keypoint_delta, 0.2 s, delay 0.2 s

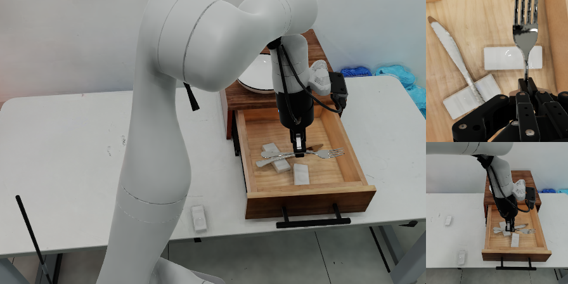R 210 701 603, 21 98 -2, -8 0 -100, 6. Camera 863, 0 74 67, 100 0 0

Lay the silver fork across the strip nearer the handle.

R511501504500501493500501505
